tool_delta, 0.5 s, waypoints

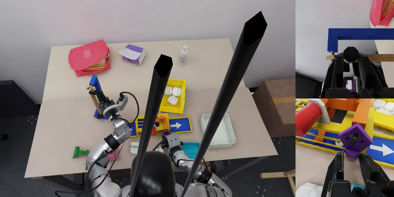R 93 950 340, -30 47 83, 94 -2 35, 21. L -199 763 455, -54 0 84, 0 100 1, 20. Camera 1004, 0 87 49, 100 -1 0

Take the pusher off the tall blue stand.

R507502453500503498487 L484486485500500500487
